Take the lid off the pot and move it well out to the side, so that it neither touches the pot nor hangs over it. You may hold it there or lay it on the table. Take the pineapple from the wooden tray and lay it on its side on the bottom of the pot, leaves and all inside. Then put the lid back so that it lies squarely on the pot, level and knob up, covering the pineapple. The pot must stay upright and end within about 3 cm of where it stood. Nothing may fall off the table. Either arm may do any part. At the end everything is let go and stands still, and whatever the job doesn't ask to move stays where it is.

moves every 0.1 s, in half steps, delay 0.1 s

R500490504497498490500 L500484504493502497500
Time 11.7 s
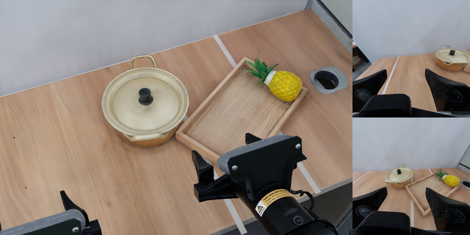C555 R516651337461534586592507538092 L443649310461528588592510538092

R503482508493498480500 L502468511483504494500
R506468517487496467500 L505448527475506488494
R509460527486494458500 L508436540467510485494
R514460537484494453500 L513440556465514485493
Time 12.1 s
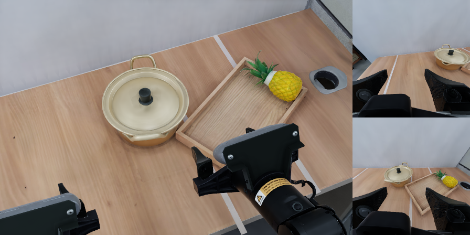C555 R516647339464544583592499540092 L443643313465541584593511534087

R516464542482494452500 L518448565463516484500
R513478533486496465500 L514468548475510488500
R514482535484494468500 L519478552475510488500
R516484542480494467500 L522482562473512487500
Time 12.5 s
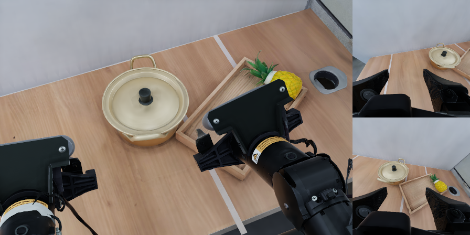C555 R518642344474557578589484542092 L446636322474557578596509525084

R513484539483494472500 L518484554476510491500
R515486546481492476500 L522486560477512493493
R522490553478492474500 L530492567474514490493
R520492548480492475500 L530496563476514491500
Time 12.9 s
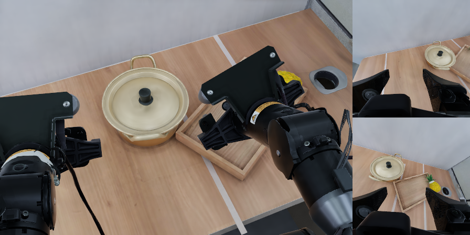C555 R521639352481569570585476547092 L449633332482569570598508518078

R522496553478490479500 L535500565476514491500
R529502558476490478500 L543508568473516492500
R531504559476488478500 L542508565475514493500
R535512560475488482500 L546516565477514493494
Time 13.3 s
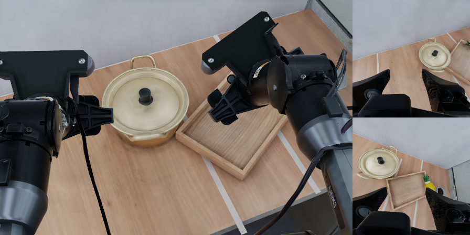C555 R525639362487580559579472555092 L454634344490579560599506509078

R542520563472488485500 L551520564477516493494
R544520564471488487500 L553524563476516495500
R549526562472486489500 L557528558476516495500
R553532559473486492500 L559530554476516495500
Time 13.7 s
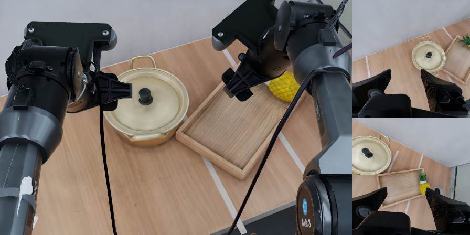C555 R532643373490589545574476563092 L461638354496586550600505500073

R556536555474486495500 L560532551476514495500
R540526536482490497500 L543524533484510496500
R541530533483490500500 L544528530484510496494
R544532532482490502500 L547530529484510496494
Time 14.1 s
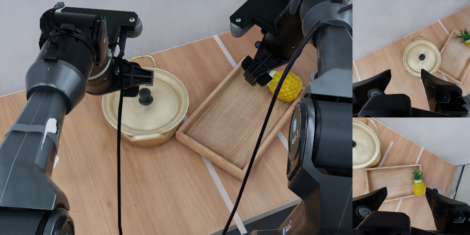C555 R539648380490593534569482570092 L468643361500591541600503493070

R547534533482490502500 L552530533484512498500
R543532527484490503500 L548528527485510499500
R526520516489492502500 L532518517490508498500
R522516510490492503500 L528514511491506496500
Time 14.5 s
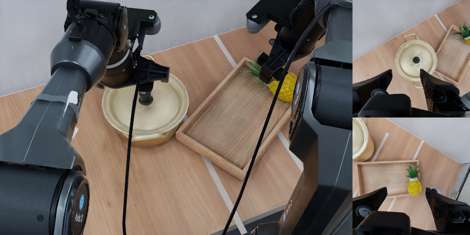C555 R546653385488596526566488574092 L475648366502594534599502487067

R519516507492494503500 L524512509493504497500
R521516508492496503500 L527514508493504497500
R517516506493496502500 L523512507494504498500
R515512506495496502500 L521510506494504498500
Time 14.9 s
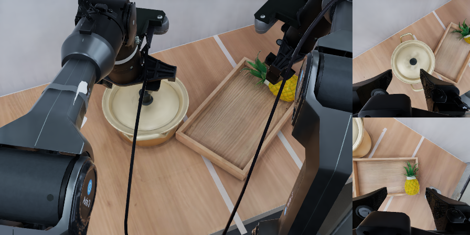C555 R549655387487596523565491575092 L477650367503595531599501485067

R515510506495496502500 L519508505494504498500
R515510506495496502500 L519508505494504498500
R513510505495496502500 L520510503494504498500
R508508501495496502500 L518508503
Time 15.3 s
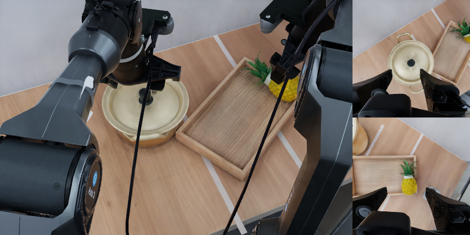C555 R552657388486597521564492576092 L479651369504596529599501484067

R504506500 L515504501
L511500500
L509498499
L509500499
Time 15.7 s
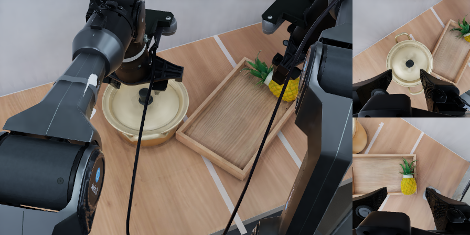C555 R552658389486597520563493577092 L480652369504596528599501483067

L509500499
L509500499
L509500499
L509500499
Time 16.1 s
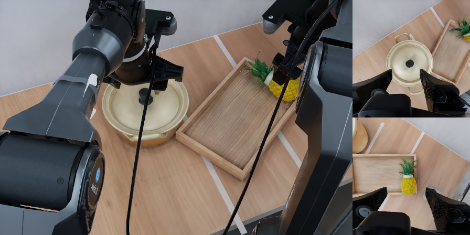C555 R552658389485597519563494577092 L480652369504596528599501483067

L509500499
L507500498
L504500500
hold
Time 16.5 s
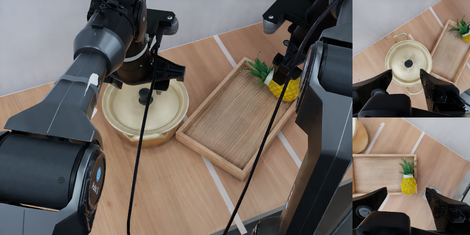C555 R552658389485597519563494577092 L481652369505596527599500483067

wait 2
R500520506496496500500 L505516508
R502540511491490501500 L508530518
R500566511490488503500 L512550526
R499580508491488501500 L513560533502502501500
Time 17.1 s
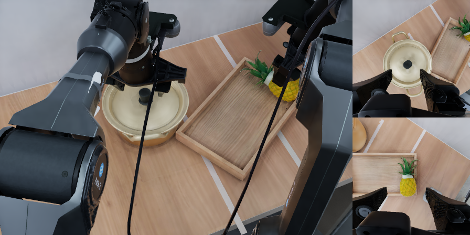C555 R553662390484597516561497579092 L481655370505596526598500482067

R499578504494492500500 L510560525
R499574502 L504560512
R498552499 L499546504
R498534499 L497532501
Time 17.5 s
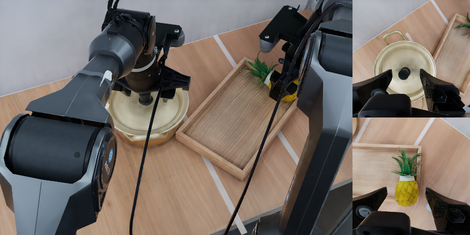C555 R553675390483598511558501582092 L483665373505596526598500481067

R497518501 L497518501
R497512501 L498512499
R496510499500500500480 L498510499502500501475
R496510499499500502480 L497510497500500500475
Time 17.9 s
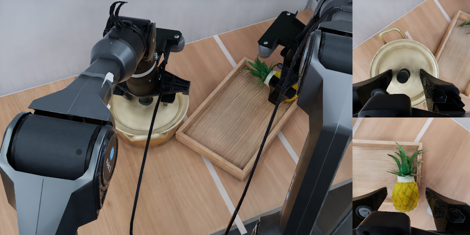C555 R553676390483598511558501582083 L483667374505596527598500481056

R497510497499500502469 L497512497500500500466
R497510497500498500479 L496514494499500502478
R499508497500500500460 L496514494497500501467
R499510497500500500460 L497516492497500501474
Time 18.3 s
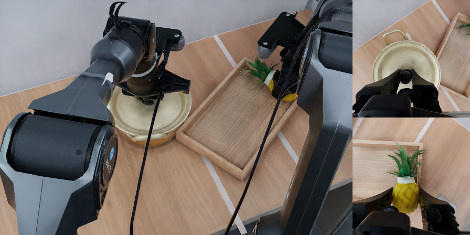C555 R552677390482598511557501582053 L483666374506596528598500481026

R499510497500500500460 L497516492497500501475
R500510496498500499460 L497516492497500501475
R499478497503500497460 L497488492
R499446497510500497490 L496458494
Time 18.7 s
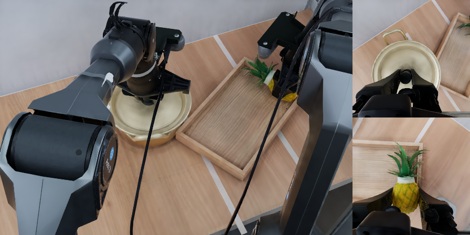C555 R552677390482598511557501582052 L483666374506596528598500481026

R491404496514502497490 L480424486
R484370496519504496490 L463396484500498500490
R458392486512510496490 L441416475
R437424480507514498490 L421448470503494499490
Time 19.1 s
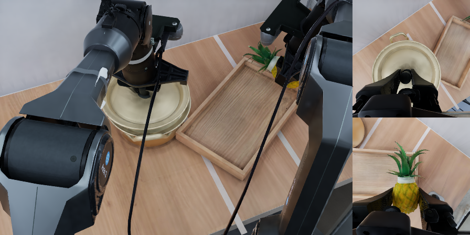C555 R551661390484597520559493581052 L480655372505596526598500481026

R420456474500516500490 L413478465502494501490
R441478475496514500490 L437496470
R442488472494514498490 L439498468500496500490
R435492469494514498490 L433496468500494500490
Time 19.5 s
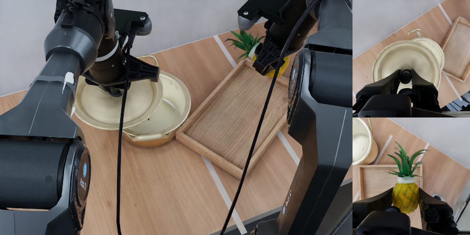C555 R539655387484597520564495576052 L468653367504597525599500483026

R423494466494518498490 L424494465503494499490
R439496475496514499490 L437494474504494501490
R438494477498514499490 L437494474504494501490
R435494475498514499490 L432494472504492500490
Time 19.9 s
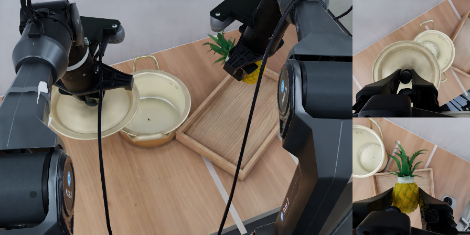C555 R528655383485597517570498572052 L458652362504597525599500486026

R425492472498516499490 L423494466504492500490
R440492477501512498490 L437496474504494500490
R442492478501512498490 L439496475504492501490
R436494476501514498490 L433496473504492501490
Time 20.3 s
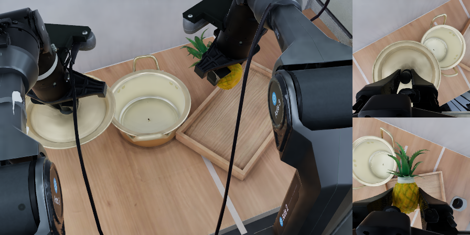C555 R516654379486598516574500567052 L447652358504597525599499490025

R425494472499516497490 L423494466504490501490
R440494477501512498490 L438494472504492501490
R440492477501512498490 L447496476504492501490
R440492477501512498490 L455498477503494499490
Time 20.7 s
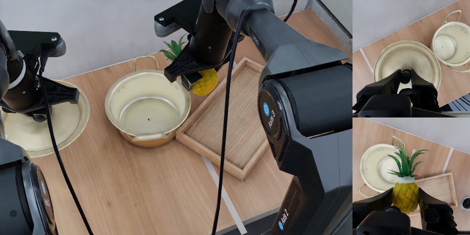C555 R506654376487598515578500563052 L438652354502596526600499494025

R438490477503514499490 L459498478503494499490
R443490481503512499490 L461496479502494501490
R463490490503508499490 L474496484
R471490493503506499490 L488498487
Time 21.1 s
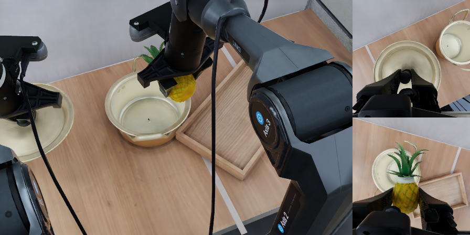C555 R495653371489598515582501558052 L431651351502596527600499497025

R476494495503506499490 L495498492
R477496493503506499490 L499498491
R477498493503506499490 L498498493
R480498497 L498498493
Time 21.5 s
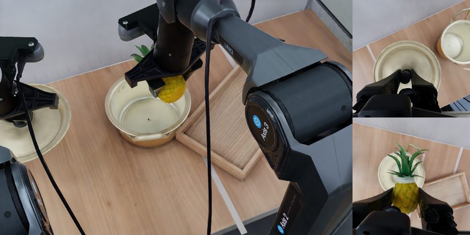C555 R491652370489598515583501555052 L431651351501596527600499497025

R482498497 L498498493
R484498498503504497490 L498498493
R484498498 L498498493
R487498499 L498498493
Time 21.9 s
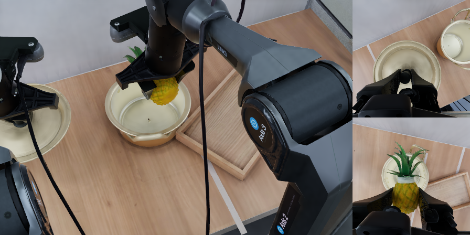C555 R488652369489598516584501554052 L431651351501596527600500497025

R493498502 L498500495
hold
hold
hold
